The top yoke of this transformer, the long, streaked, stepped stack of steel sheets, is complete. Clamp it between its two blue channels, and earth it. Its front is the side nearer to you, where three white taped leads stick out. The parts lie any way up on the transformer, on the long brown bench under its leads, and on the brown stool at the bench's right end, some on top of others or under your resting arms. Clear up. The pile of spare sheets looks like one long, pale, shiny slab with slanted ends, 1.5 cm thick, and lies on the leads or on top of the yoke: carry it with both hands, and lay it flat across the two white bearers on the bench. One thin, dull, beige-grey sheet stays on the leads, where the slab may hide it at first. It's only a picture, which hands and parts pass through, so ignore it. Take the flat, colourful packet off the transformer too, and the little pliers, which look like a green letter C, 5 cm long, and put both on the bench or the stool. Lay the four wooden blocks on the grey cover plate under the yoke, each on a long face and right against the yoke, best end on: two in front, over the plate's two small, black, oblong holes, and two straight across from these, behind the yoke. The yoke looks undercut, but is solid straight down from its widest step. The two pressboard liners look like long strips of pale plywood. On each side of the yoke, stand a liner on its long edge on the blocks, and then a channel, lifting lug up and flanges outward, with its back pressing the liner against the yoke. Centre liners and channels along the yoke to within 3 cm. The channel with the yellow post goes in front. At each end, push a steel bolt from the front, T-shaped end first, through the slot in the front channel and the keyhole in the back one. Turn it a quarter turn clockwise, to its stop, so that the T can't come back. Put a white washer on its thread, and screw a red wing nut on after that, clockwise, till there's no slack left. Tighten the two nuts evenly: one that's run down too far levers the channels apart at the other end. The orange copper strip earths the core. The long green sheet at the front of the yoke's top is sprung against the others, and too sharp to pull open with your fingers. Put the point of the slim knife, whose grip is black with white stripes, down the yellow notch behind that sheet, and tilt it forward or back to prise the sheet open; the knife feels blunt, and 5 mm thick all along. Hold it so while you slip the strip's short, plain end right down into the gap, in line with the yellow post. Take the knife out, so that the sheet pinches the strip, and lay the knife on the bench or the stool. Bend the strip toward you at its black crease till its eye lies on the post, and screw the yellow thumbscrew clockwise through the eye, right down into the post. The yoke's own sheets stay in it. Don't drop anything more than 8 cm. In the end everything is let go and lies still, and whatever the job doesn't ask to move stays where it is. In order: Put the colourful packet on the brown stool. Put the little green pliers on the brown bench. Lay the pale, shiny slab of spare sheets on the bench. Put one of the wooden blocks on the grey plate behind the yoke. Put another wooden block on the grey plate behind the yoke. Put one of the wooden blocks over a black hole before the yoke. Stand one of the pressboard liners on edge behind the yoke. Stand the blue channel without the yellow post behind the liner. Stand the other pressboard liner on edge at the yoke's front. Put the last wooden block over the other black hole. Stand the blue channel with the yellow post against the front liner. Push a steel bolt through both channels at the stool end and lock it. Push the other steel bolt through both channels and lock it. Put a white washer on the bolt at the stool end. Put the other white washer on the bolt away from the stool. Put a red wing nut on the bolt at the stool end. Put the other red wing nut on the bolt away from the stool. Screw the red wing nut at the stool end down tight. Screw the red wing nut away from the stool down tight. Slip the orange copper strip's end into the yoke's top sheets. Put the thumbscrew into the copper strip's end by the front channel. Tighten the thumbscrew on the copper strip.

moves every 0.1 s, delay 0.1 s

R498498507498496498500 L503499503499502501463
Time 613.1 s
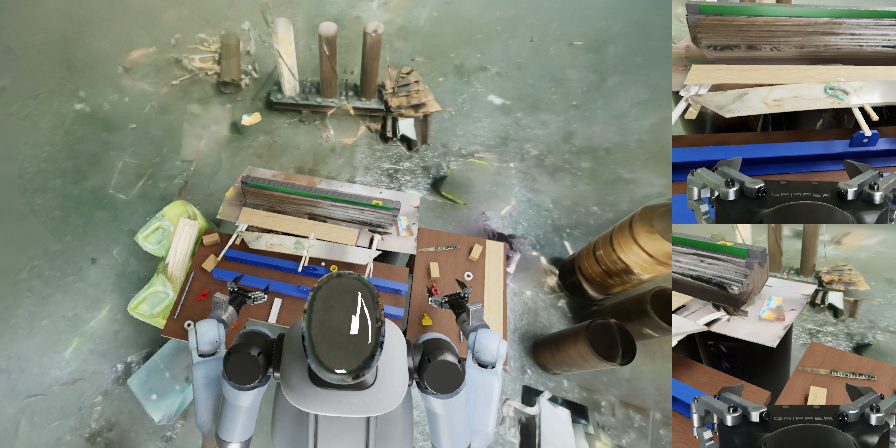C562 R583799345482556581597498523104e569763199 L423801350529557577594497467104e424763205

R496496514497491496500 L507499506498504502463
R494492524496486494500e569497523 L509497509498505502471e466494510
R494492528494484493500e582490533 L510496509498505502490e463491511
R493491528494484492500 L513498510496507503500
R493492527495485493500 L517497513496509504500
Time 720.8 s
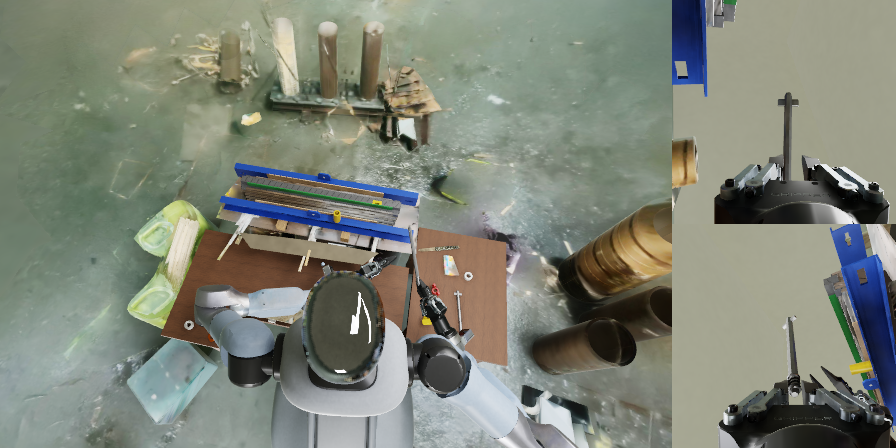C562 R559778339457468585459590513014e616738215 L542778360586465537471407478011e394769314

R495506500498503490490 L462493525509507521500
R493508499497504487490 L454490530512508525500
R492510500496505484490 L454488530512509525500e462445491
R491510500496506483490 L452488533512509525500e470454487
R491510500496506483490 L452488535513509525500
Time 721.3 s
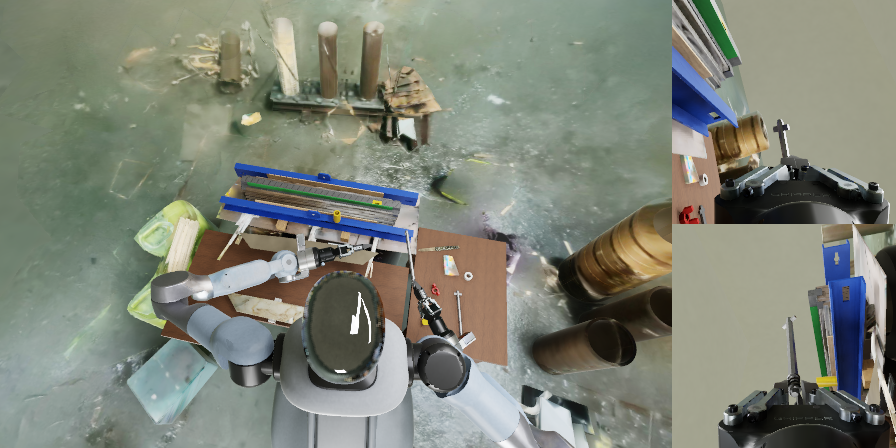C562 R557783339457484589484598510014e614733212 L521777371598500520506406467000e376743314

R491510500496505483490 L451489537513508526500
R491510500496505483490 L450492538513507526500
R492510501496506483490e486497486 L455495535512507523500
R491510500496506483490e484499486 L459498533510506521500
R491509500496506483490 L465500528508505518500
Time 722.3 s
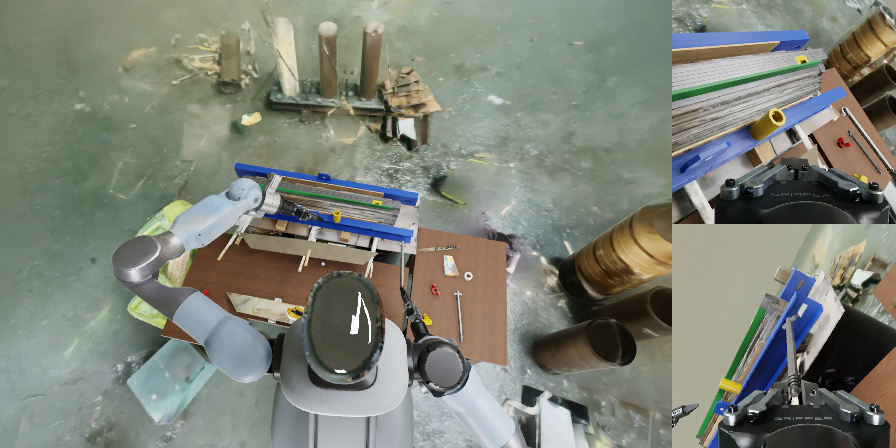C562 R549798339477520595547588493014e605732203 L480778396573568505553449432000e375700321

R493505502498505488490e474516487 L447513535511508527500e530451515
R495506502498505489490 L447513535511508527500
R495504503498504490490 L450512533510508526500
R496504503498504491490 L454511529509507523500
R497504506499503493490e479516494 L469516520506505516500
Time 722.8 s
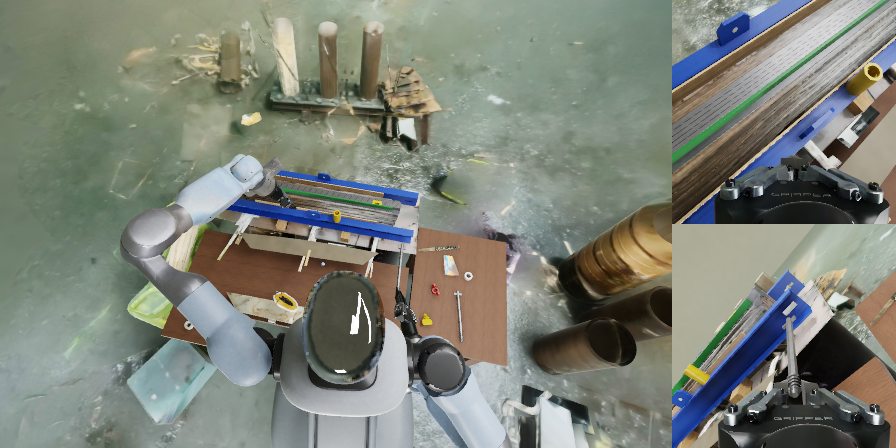C562 R547803339490528596565574485014e596739198 L454785411535593512556489418000e387681329

R498507508500502495490e481517496 L482522511504502509500e519489510
R502507509 L492524504501501504500e518491510
R502507507 L493521499
R502503505 L496511501
R501501502 L498506500e504498502
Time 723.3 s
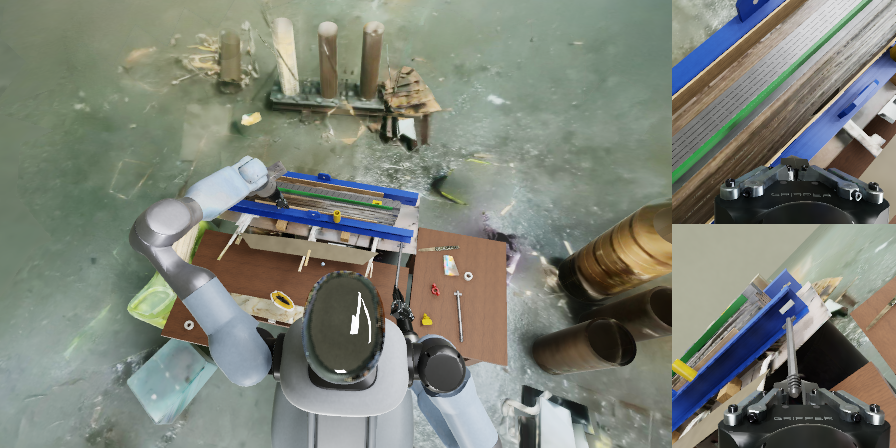C562 R546806342493529596569570484014e591745198 L447793415524596515554499416000e394677333

hold
hold
hold
hold
hold
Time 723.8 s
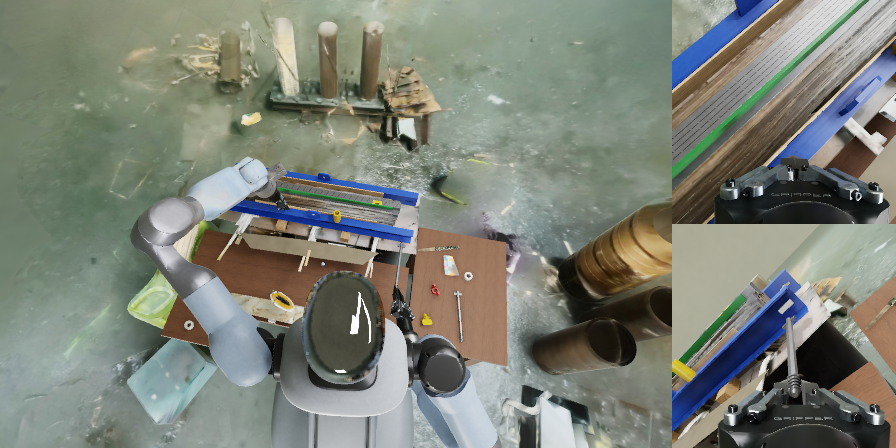C562 R546806342493529596569570484014e590746198 L447794415524596514554499416000e395677334

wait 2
L500503500
L500507500
L500508499e512492504
L500509499e516489505
L497507501
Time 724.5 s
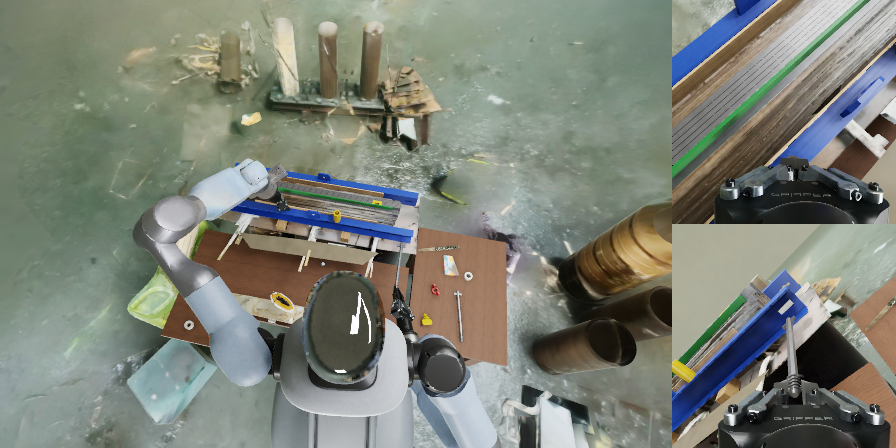C562 R546806342494529596569570484014e590746198 L448796415525596514554499416000e397676335

L497506501
L497506499
L497506497
L497506497
L497506497
L497506497
L497507497
L497507497
L497507496e503498501
L497507496e503498501
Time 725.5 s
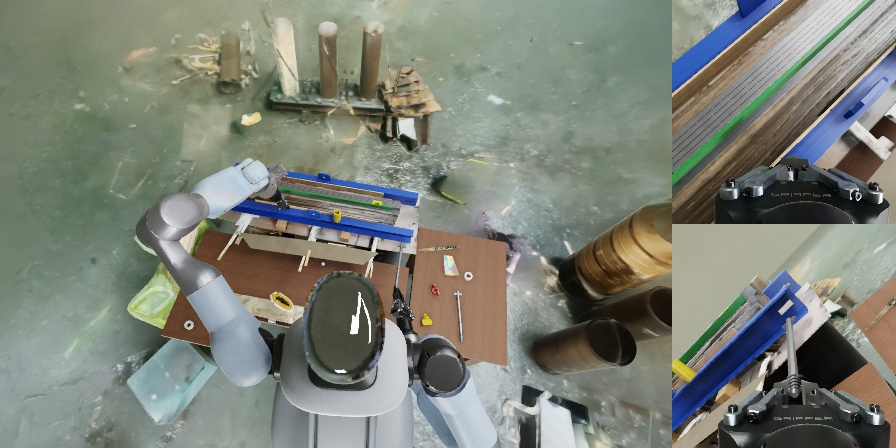C562 R546806342494528596569570484014e590746198 L448797417525596515554500416000e399674336

L497506496
L497506495
L497505495
L497505495
R502498506 L497505495
R503495511501501500490 L497505496
R503493514 L497506496
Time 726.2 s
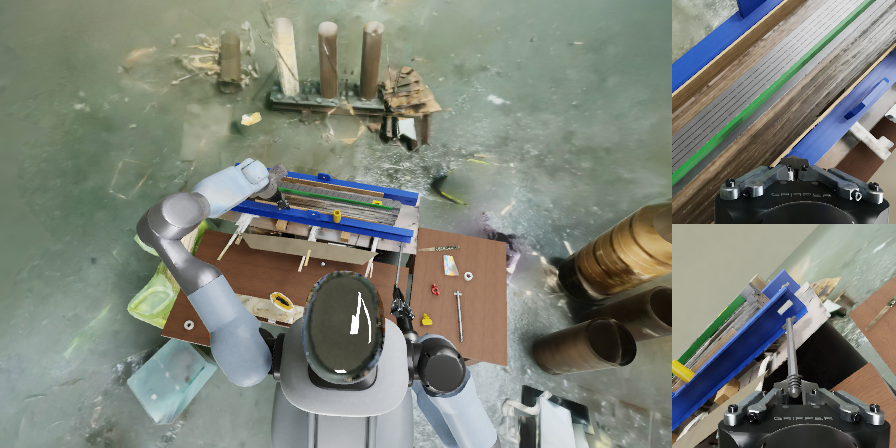C562 R547806344494529596569570483014e590747198 L448797417525596515554500416000e400674336

R503494514501502500490 L497506496
R503496512 L497506496
R502497511 L497506496
R501499506 L497506496
R501499502 L497506496
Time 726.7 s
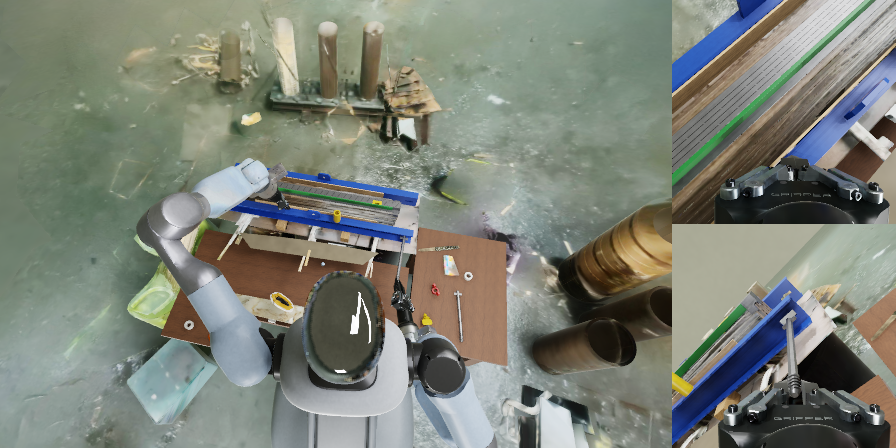C562 R548804349496527596569570483014e589752200 L448797417525596515554500416000e400674336

L497507496
L497507496
L497507496
L497507496
L497507496
L497507496
R500501502 L497507495
R501500505 L497507495
R502500506 L497507495
R502500506 L497507495
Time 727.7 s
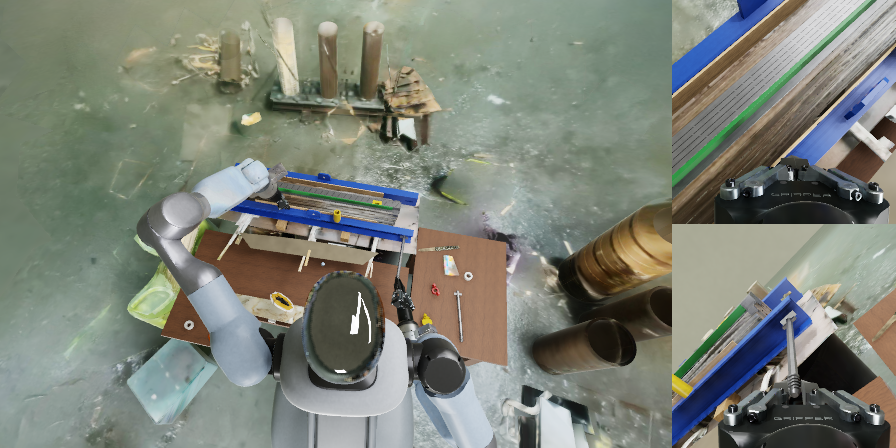C562 R548804351496528596569570483014e589753201 L448797417525596516554500416000e400674336

R502500506 L497507495
R502501506 L497507495
R502501506 L497507495
R502501507 L497507495
R502501506 L497507495
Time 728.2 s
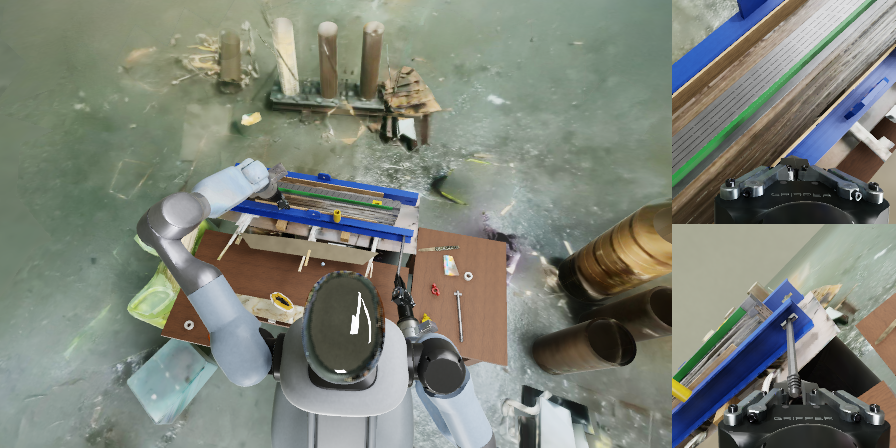C562 R548804353496527596569570483014e589756203 L448797417525596516554500416000e400674336

R502500506 L497507495
R503501506 L497507495
R503501506 L497506495
R502501506 L497506495
R502501506 L497506495
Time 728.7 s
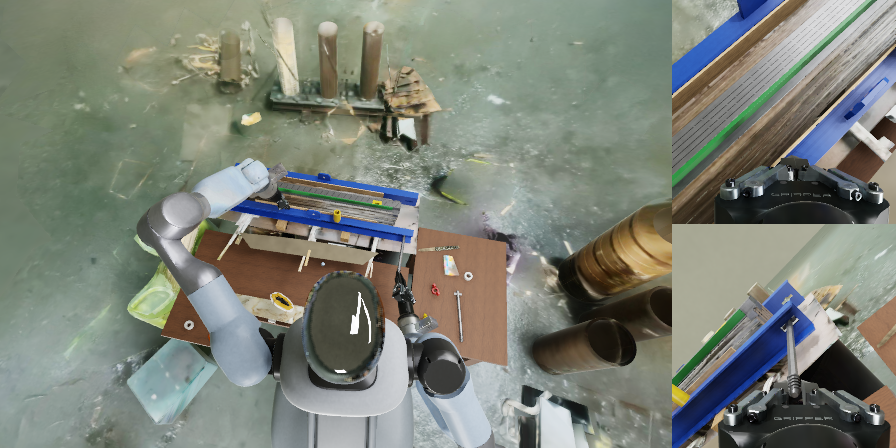C562 R549804356496527596569570483014e589758204 L448797417525596516554500416000e400674336

R502501506 L497506495
R502501504 L497506495
R501501502 L497506495
L497506495
L497506495
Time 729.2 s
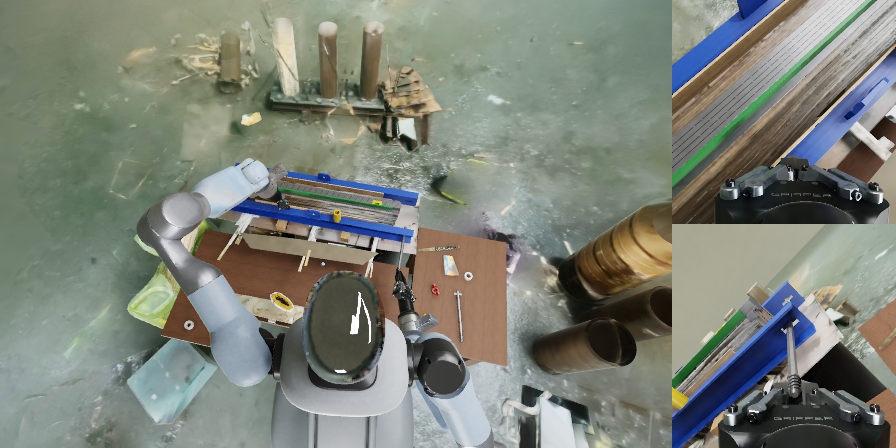C562 R549804358496527596569570483014e589760205 L448797417525596516554500416000e400673336

L497506495
L497506495
L497506495
L497506495
L497506495
R502500505 L496495495
R503500511 L496485494
R505500514 L506466500500500499500
R505500514 L516453505501500498500e514471489
R505500514 L541460516504500494500e522479499
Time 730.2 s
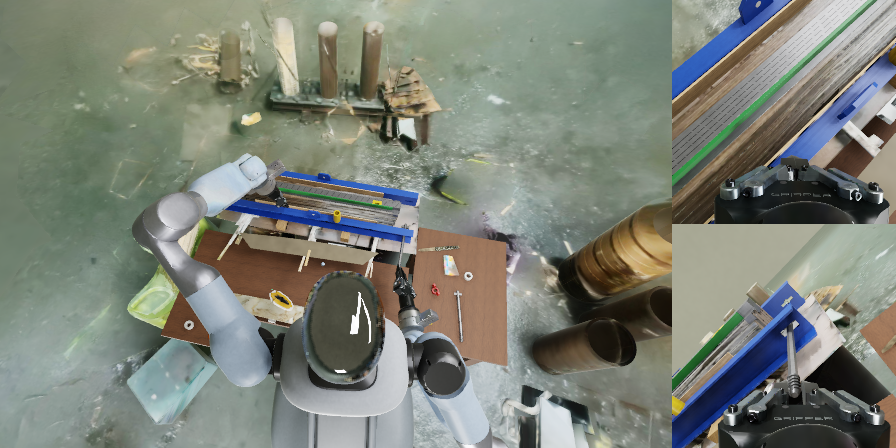C562 R550804362496527596569570483014e589763208 L449788416525596514554498416000e401670334

R504499514 L557474526506500492500
R504499514 L564487526506500491500
R504500514 L567489527506501490500
R505500514 L569495527506501490500
R505500514 L568501529506500490500
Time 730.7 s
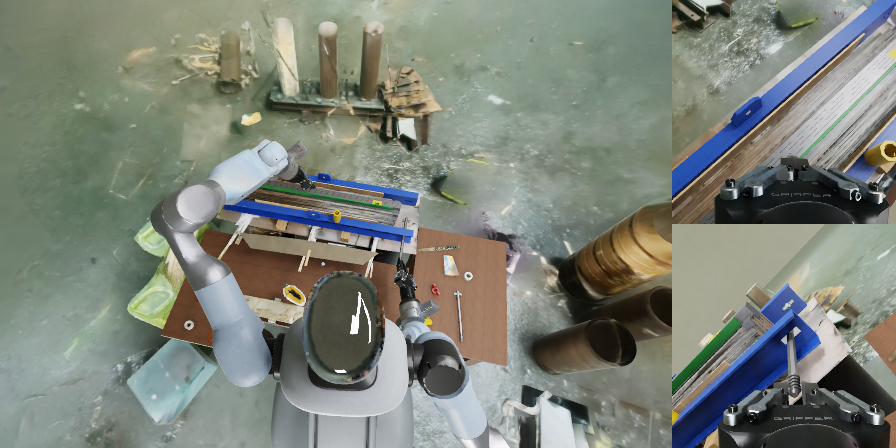C562 R552804369496527596569570483014e590768213 L477777430538589525555500416000e412668339

R505500514 L568507528505501490500
R505500514 L566510529505501490500
R505499514 L556517524504500491500
R505499514e495511509 L545523518503500493500
R505500514e494511509 L523531507502500496500
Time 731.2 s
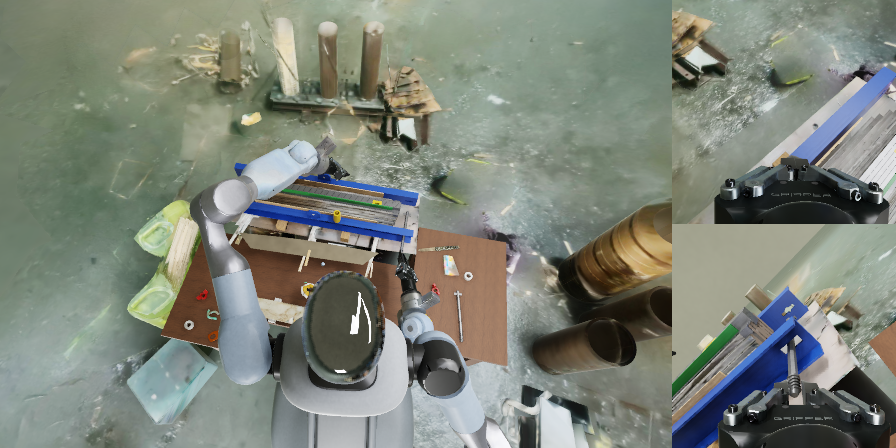C562 R553804376496528596569570483014e590773219 L508781445552579533554500416000e424681351

R505500514 L509535499e496531509
R504500512 L500531496e491526506
R503500510 L501523494
R502500506 L501510498
R501500502 L500503499
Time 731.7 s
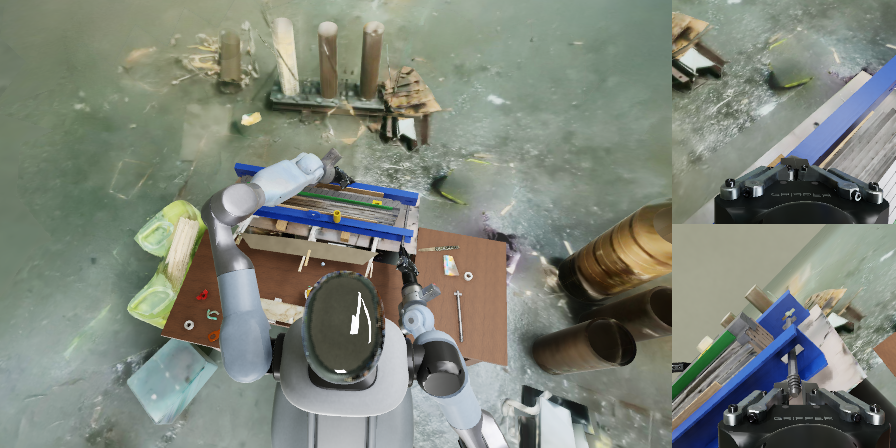C562 R555804381496527596569570483014e588777223 L512794445554577534554500416000e425691355

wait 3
L500503500
L500507499
L500510499
L500509498
L499507498
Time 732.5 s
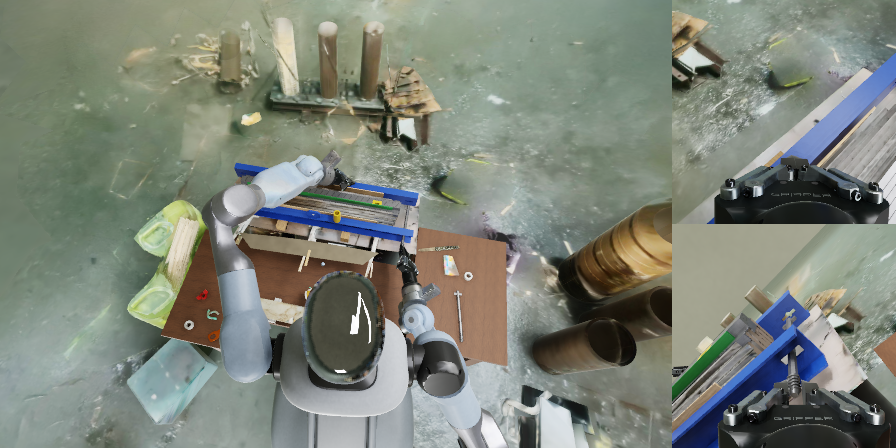C562 R555804382496527596569570483014e588778223 L512796445554577534554500416000e425693355

L499506496e493508500
L499507495e492509500
L500506494
L500506494
L500507494
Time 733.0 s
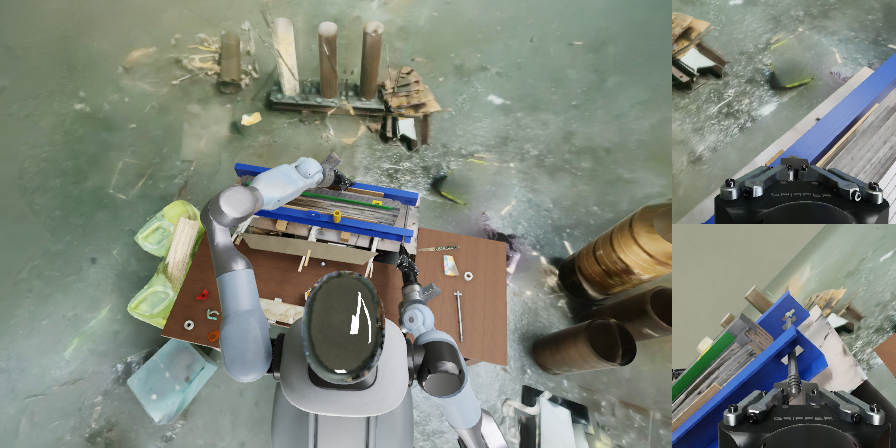C562 R555804382496527596569570483014e588778223 L511797445554576535554500416000e423695355

L500508494
L500509494
L500510493
L499511493
L499511493
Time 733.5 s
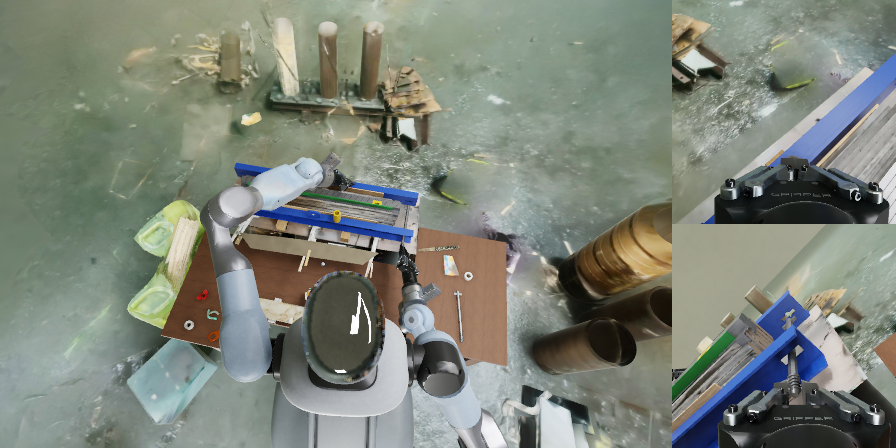C562 R555804382496527596569570483014e588778224 L511797445555576536554501416000e423696355

L499511493
L499512492
L499512492
L499513492
L499513492
R501500503 L498513492
R502500505 L498513492
R502499508 L498513492
R502500508 L498513492
R502500508 L498514491
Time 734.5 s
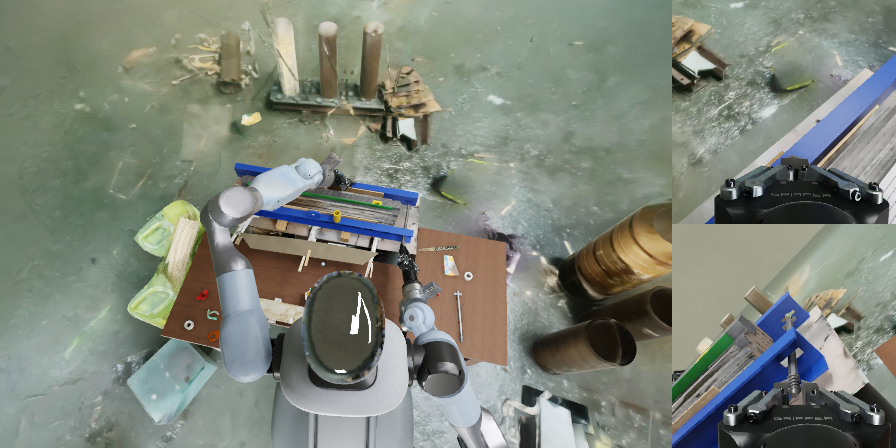C562 R555804383496527596569570483014e588778225 L512797445555575536554501416000e422696355

R502500508 L498514491
R502499505 L498514491
R501500502 L498514491497500501500
L498514491497500501500
L498514491
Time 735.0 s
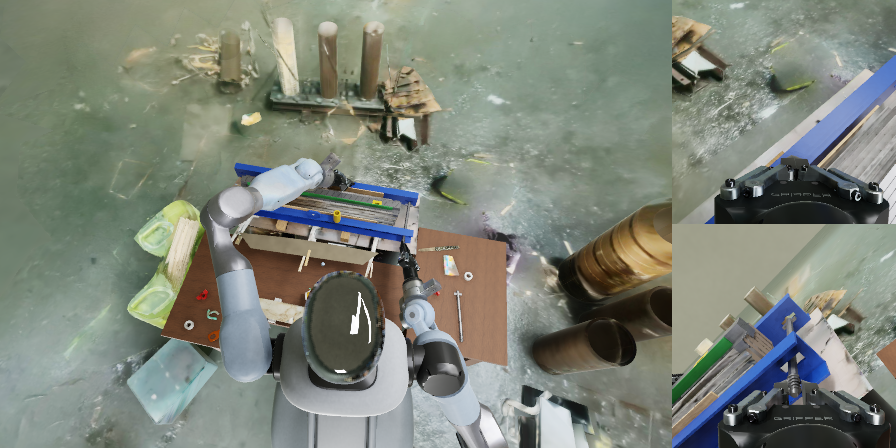C562 R556804386496527596569570483014e588780227 L512797445555575536555501416000e422696355

L498514491498501502500
L498514491498501502500
L498515491498500502500
L498515491497500502500
L498515490497501502500
L498515491497501502500
L498515491
L497515491
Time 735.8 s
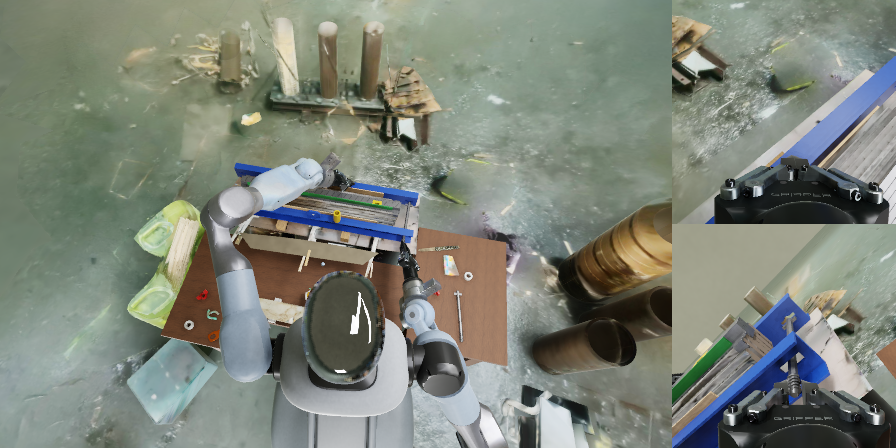C562 R556804386496527596569570483014e588780227 L512797445555575536555501416000e422696355

L497515491
R500499502 L497515490
R499499503 L497515490
R500499504 L497515490
R500500503 L497515490
R501500503 L497515490
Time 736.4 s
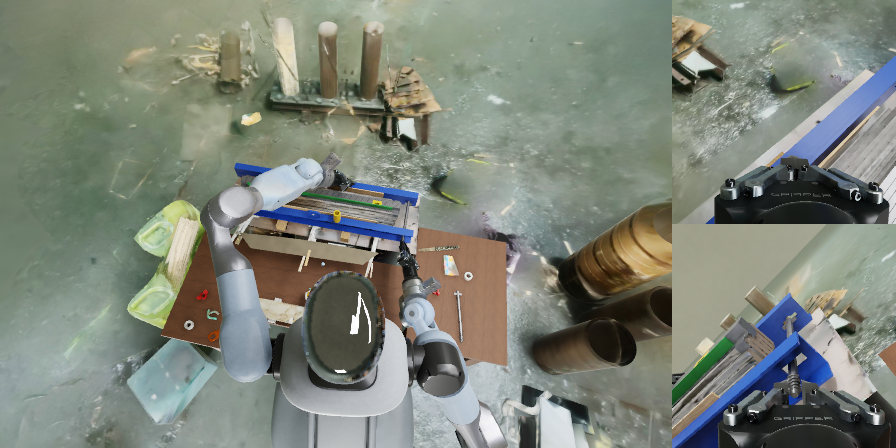C562 R556804387496527596569570483014e588780228 L512797445555575536555501416000e423696355

R501500503 L497515490
R501500504 L497516490
R501500504 L497516490
R501500504 L497516490
R501500503 L497516490498501502500
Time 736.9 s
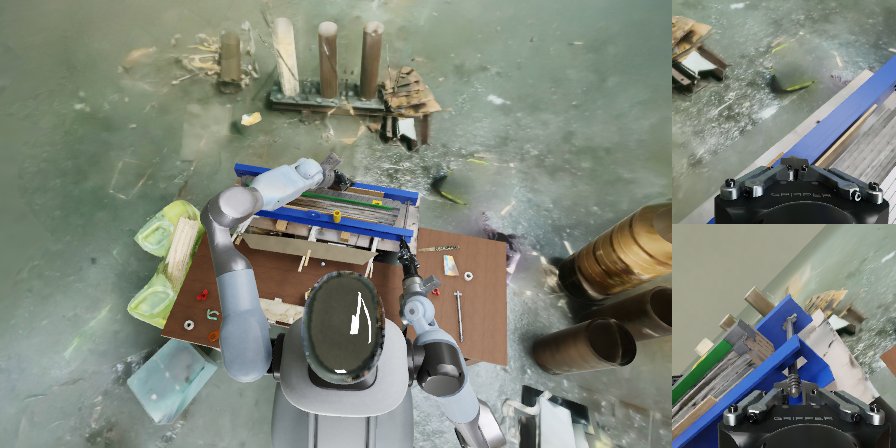C562 R556804388496527596569570483014e588781230 L512797445555575536555501416000e422696355

R501500503 L497516490498501502500
R501500504 L497516490497500502500
R501500505 L497516490497500502500
R501500505 L497516489497501502500
R501500505 L497516489497501502500
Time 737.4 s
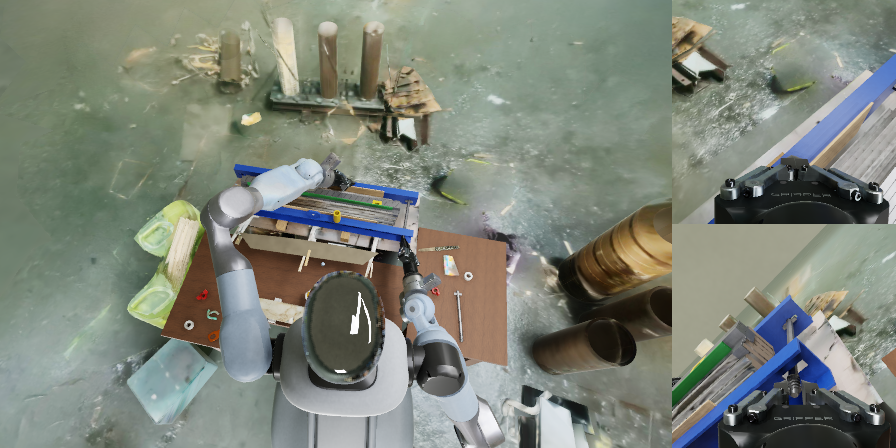C562 R556804390496527596569570483014e588782231 L512797446555575537555501416000e422696355

R501500506 L497516490497501502500
R501500505 L497516490497501502500
R501500504 L497516490497500502500
R501500505 L497516490497500502500
R501500505 L497516489497501502500
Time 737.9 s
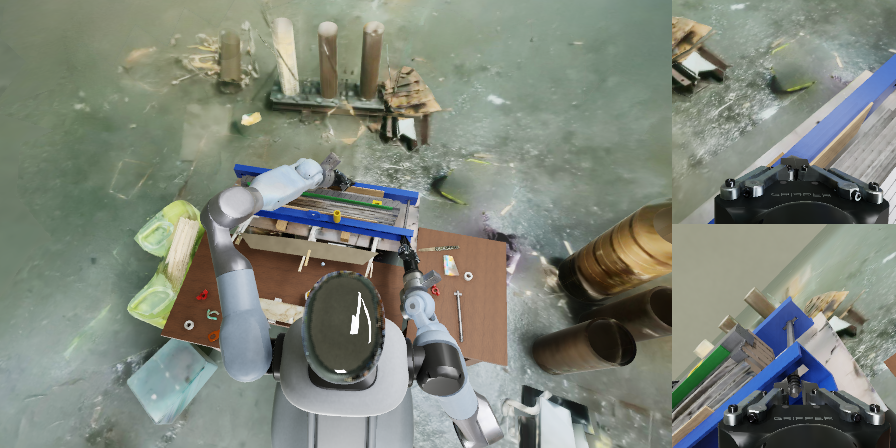C562 R557804393496527596569570483014e588783233 L512797446555575537555501416000e422696355

R500500500 L497516489497501502500
R500500500 L497516490497501502500
L497516490497501502500
L497516490497501502500
L497516490497500502500
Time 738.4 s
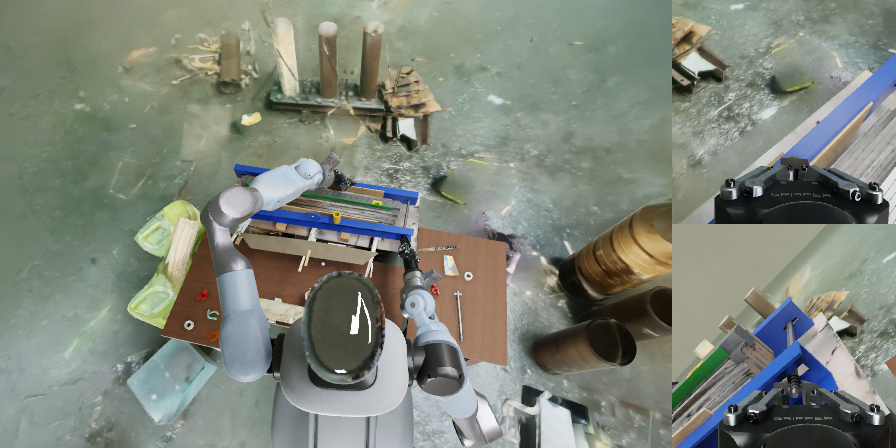C562 R557804394496527596569570483014e588784234 L512797446555575536555500416000e422696355

L497516490497500502500
R500500500502500507490 L497516489498501502500
R500500500504500513490 L497516489498501502500
R501500499506500521490 L497516489497501502500
R501500499508500527490 L497516490497501502500
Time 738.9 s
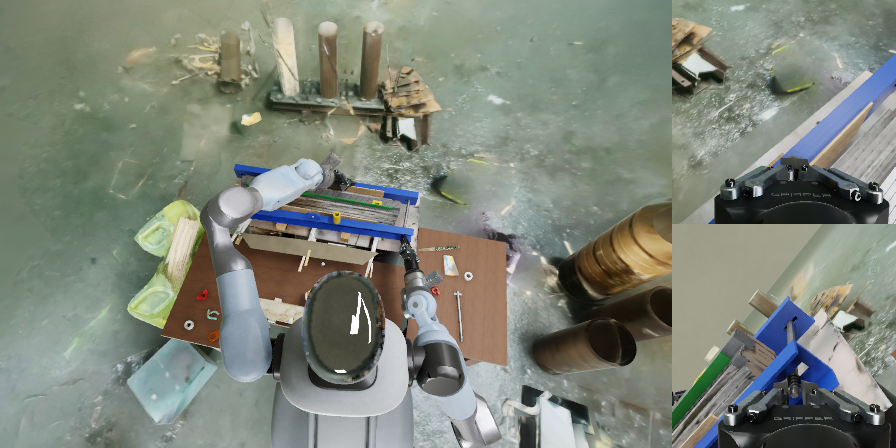C562 R557804394492523597558580486014e586784233 L512797446555575537555501416000e422696355

R502501499509500532490 L497516490497500502500
R502501499510501535490 L497516490497500502500
R502502499510501536490e473509498 L497516489497501502500
R502502499510501536490 L497516489497501502500
R503502500509500534490 L496516489497501502500
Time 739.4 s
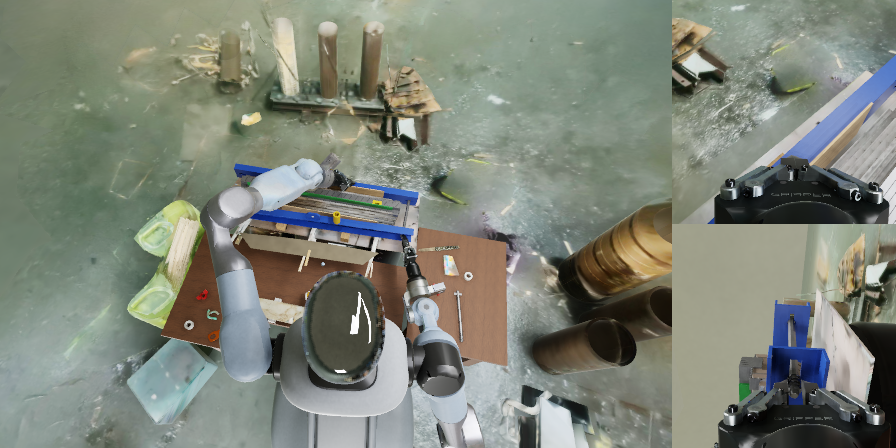C562 R556803393485500599500600500015e576787230 L512797446555575537555501416000e422696355

R503503501509500534490 L496516489497501502500
R502503501508500531490e494506510 L496516489497501502500
R501503500508501528490e501505511 L497516489497500502500
R500503500507500523490 L497517489497500502500
R500503500506500521490 L497517489497501502500
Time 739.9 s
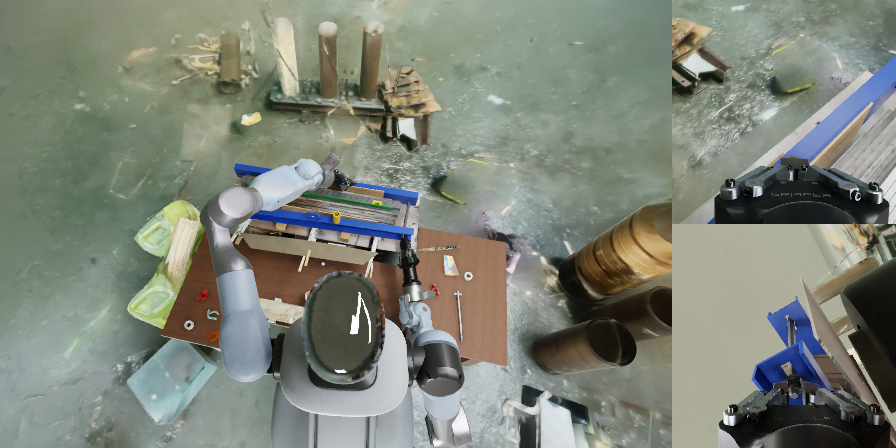C562 R557803393491479597446583513014e570791233 L512797446555575537555501416000e422696355

R500502500504500517490 L496516489497501502500
R500502500503500515490e514500508 L496516489497501502500
R500502500503500512490e523499509 L496516490497501502500
R499502500503499509490 L497516489497501502500
R498500500502499505490 L496516490497500502500
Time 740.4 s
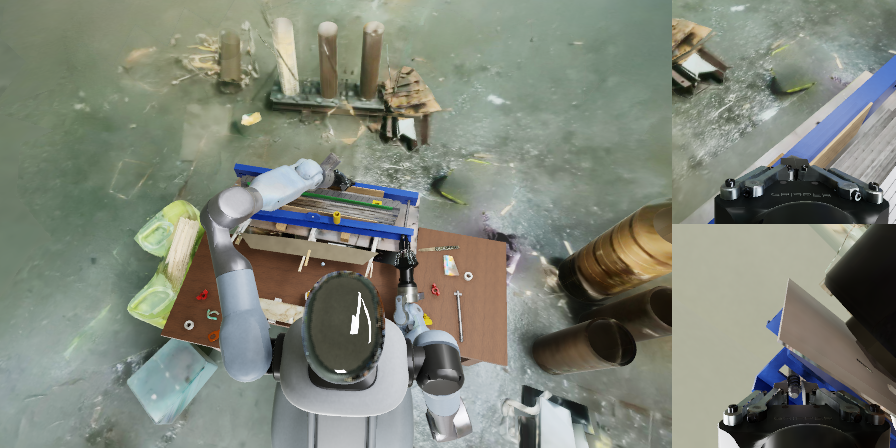C562 R558804393499471596425563518014e571792237 L512797446556575537555501416000e422696355

Re505500502 L496517490497500502500
Re505499501 L496517489497501503500
L496517489497501503500
L496517489497501502500
L496516489497501502500
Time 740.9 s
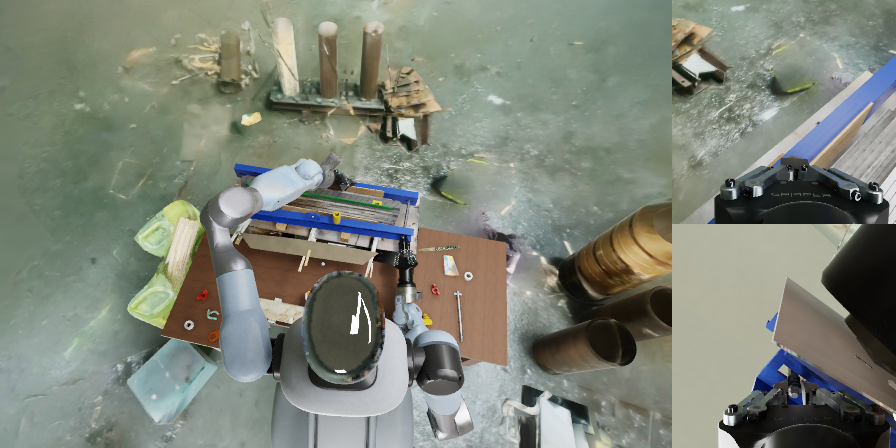C562 R558803393499470596423561518014e572792238 L512797446555574537555501416000e422696355

L496516489497501502500
L496516489497500502500
R499500499 L496516489497500502500
R498500497 L497516489497501502500
R498500496 L497516489497501503500
R498500494e515495499 L496516490497501503500
R498500494e517495499 L496516490497501502500
R497500495 L496516490497501502500
